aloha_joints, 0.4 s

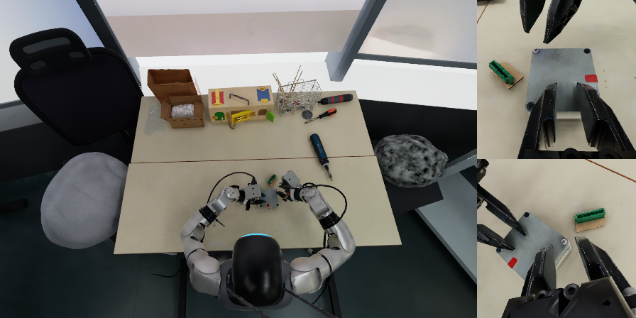R joints -43 -60 26 -10 42 52 37, 317 -119 87, 39 57 -73, 83 -56 0, 25. L joints -52 32 -43 4 -27 30 -48, 285 -54 69, 4 -85 -52, -100 -5 1, 20. Camera 26 42 1040, 41 0 -91, 0 -100 -1
[-0.901, 0.552, -0.758, 0.078, -0.464, 0.523, -0.837, 0.25, -0.744, -1.050, 0.455, -0.169, 0.742, 0.906, 0.646, 0.31]

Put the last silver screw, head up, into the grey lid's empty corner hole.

[-0.791, 0.711, -0.605, -0.305, -0.598, 0.869, -0.631, 0.27, -0.723, -1.184, 0.351, -0.239, 0.836, 0.952, 0.711, 0.33]
